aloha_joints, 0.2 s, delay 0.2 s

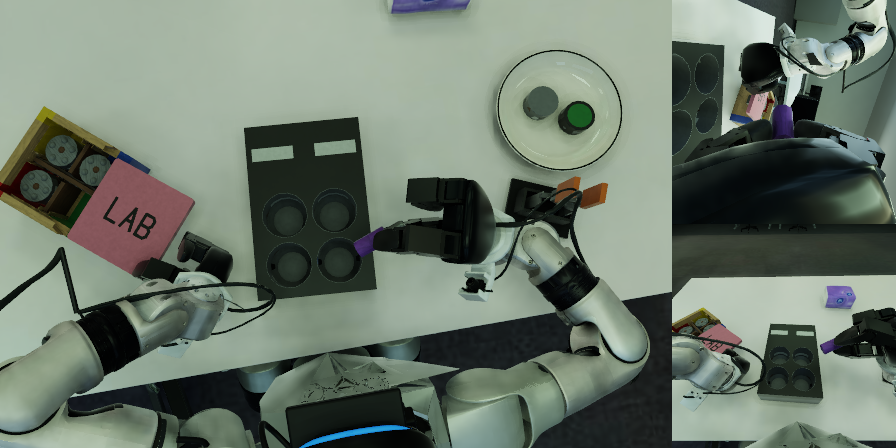R joints -14 -71 26 -20 -20 -43 -58, 203 -66 208, 2 98 -21, -14 21 97, 17, tips -28 74 127, -27 99 122, -56 44 53. L joints -116 74 -130 -43 50 -31 -39, 224 231 89, 41 89 -18, -8 -16 -98, 9, tips 21 74 120, 26 94 121, 53 40 49. Camera 154 -9 780, 12 -2 -99, -16 -99 0
[-2.022, 1.284, -2.265, -0.754, 0.878, -0.543, -0.683, 0.10, 0.021, 0.074, 0.120, 0.026, 0.094, 0.121, 0.053, 0.040, 0.049, -0.249, -1.237, 0.460, -0.346, -0.352, -0.745, -1.010, 0.18, -0.028, 0.074, 0.127, -0.027, 0.099, 0.122, -0.056, 0.044, 0.053]

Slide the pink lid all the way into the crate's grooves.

[-1.955, 1.303, -2.282, -0.758, 1.004, -0.498, -0.650, 0.00, 0.021, 0.074, 0.120, 0.026, 0.095, 0.121, 0.053, 0.041, 0.049, -0.249, -1.237, 0.460, -0.346, -0.352, -0.745, -1.010, 0.04, -0.028, 0.074, 0.127, -0.028, 0.100, 0.122, -0.056, 0.044, 0.053]
